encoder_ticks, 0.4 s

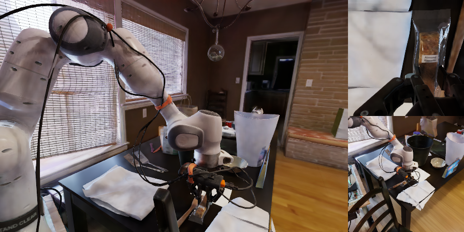R joints -9 24 -23 -124 16 146 -59, 478 -303 87, 0 0 -100, -27 96 0, 27. Camera 13 -596 538, 70 68 -22, 70 -71 2
1945,2321,1786,640,2233,3705,1381,27

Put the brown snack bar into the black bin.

1952,2309,1780,633,2225,3699,1391,0
